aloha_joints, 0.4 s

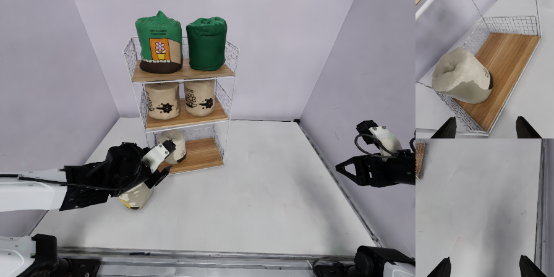R joints -4 40 56 -63 -12 -12, 205 -379 250, 68 15 -72, 22 -98 0, 66. L joints -52 72 35 6 -25 16, 283 156 164, 81 -35 -46, -56 -69 -46, 60. Camera -87 6 590, 76 0 -66, 2 -100 2
[-0.910, 1.258, 0.613, 0.103, -0.434, 0.278, 0.63, -0.071, 0.703, 0.983, -1.093, -0.217, -0.207, 0.70]

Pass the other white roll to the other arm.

[-0.685, 1.022, 0.602, -0.292, -0.115, 0.145, 0.65, -0.071, 0.703, 0.983, -1.093, -0.217, -0.207, 0.70]
